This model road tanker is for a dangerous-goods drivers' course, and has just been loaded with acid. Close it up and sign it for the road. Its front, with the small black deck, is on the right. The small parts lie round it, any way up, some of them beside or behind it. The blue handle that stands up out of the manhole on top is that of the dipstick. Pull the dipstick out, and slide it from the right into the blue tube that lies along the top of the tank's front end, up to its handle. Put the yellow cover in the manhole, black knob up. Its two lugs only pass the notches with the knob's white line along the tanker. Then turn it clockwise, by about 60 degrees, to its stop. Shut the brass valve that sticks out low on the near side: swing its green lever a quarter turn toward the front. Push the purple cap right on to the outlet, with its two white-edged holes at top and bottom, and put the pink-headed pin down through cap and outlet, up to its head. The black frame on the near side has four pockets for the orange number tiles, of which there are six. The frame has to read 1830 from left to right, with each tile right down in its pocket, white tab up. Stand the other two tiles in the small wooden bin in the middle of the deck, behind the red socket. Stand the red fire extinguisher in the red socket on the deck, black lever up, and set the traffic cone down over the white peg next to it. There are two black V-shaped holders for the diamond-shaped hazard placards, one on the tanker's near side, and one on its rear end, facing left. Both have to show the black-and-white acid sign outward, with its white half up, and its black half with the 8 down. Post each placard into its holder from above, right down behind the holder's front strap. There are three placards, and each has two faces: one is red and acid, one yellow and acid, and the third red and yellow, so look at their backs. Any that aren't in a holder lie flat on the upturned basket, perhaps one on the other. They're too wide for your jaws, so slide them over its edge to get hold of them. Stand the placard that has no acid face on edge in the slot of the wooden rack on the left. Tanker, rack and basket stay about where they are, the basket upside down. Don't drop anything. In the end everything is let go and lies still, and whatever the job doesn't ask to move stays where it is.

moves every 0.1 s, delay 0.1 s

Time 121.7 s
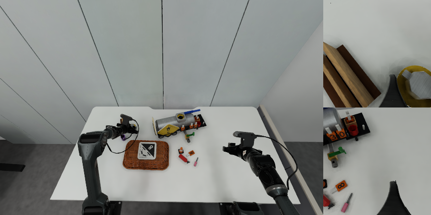C551 R584677336504572570599505489040 L440730400529571564592498460046

R458475539534495523500 L513431499499470485490
R446475534529488530500 L520439493496461478490
R440476529524485534500 L522447489493458473490
R454486517513486526500 L514467489494471480490
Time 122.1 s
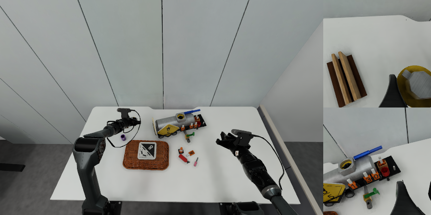C551 R572669348487540591595532499032 L444710400518569570598484490046

R448490509506480528500 L516474485492472478490
R441493505501476532500 L521473482490471474490
R433493501495472539500 L532471476485468467490
R431492497491470541500 L540468474483469463490
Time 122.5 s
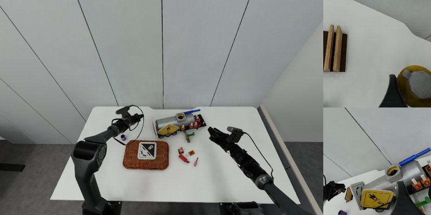C551 R555666353457523588576562521032 L450702396512572568588461527046

R434490496488470538500 L547468471481473461490
R435489497486470535500 L552469469480476460490
R440491504488477525500 L557467467478480459490
R444494511491483517500 L561466466476483457490
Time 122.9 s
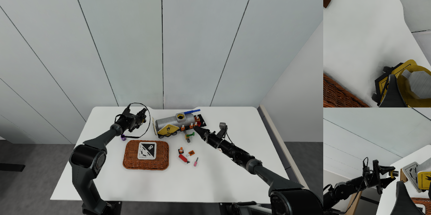C551 R534663353427507568535590528032 L465694387522579557552441562046

R459497513495491509500 L565461465475488457490
R472498514498496505500 L568457463474490456490
R485499509 L568451462474494456490
R492499505 L567447461474496456490
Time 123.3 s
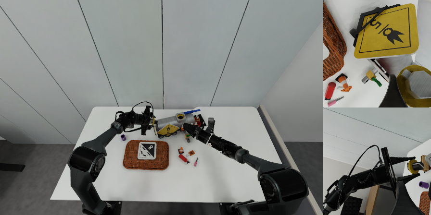C551 R522663356420503559522594526032 L482686378546578542518445582046

R495500503 L559447464477499461490
R496500502 L551449468481501466490
R496500502 L537458475487502474490
R496501502 L526465481491503481490
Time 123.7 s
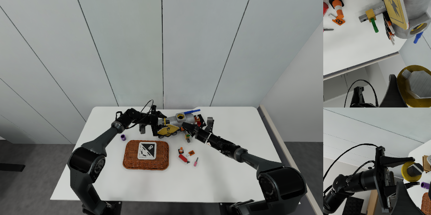C551 R521662357420502559521595525032 L501672368576560525492470595046

R497501502 L516475487496503489490
R498501501 L510482490498503493490
L506486492500502496490
L505487492500502497490
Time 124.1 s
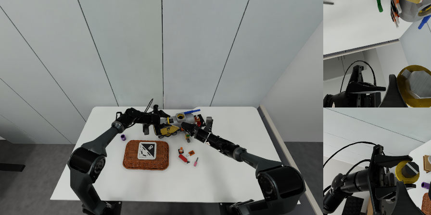C551 R520662357419502559521594526032 L505668366581554522489477597046

L505488493501502497490
L505488493501502497490
L504490494501502498490
L503493495
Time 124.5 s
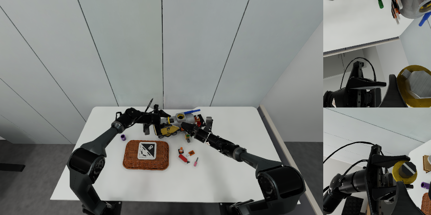C551 R520662357419502559521594526032 L506666365582552522489477597046

L501497497
hold
hold
hold
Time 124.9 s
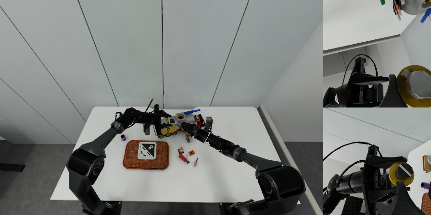C551 R520662357419502559521594526032 L506665364583551521490477597046

hold
R496500504
R491499508499500501500
R484499512
R480499515
R480500515
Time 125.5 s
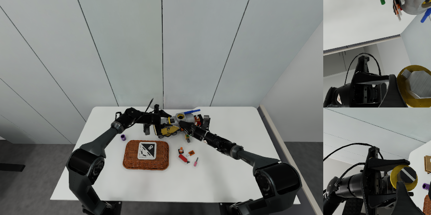C551 R518662359419502559521594526032 L506665364583551521490477597046

R482501514
R486501511
R488500509
R493500505
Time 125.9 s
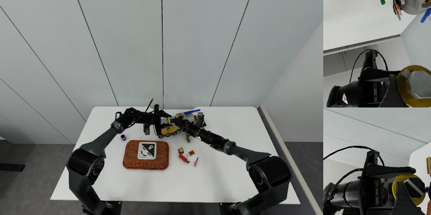C551 R511663364419502559520595525032 L506665364583551521490477597046

R497499502
hold
hold
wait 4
R500500500500500500469
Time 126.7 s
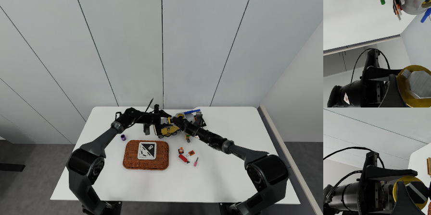C551 R509663365419502559521595525032 L506665364583551521490477597046

R500500500500500500469
R500500500500500500477
R500500500500500500478
R500500500500500500478
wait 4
L500500500500500500514
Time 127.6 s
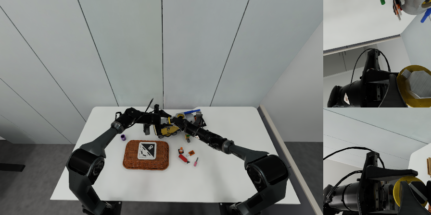C551 R509663365419502559521595525023 L506665364583551521490477597046

L500500500500500500509
L500500501500500500508
hold
hold
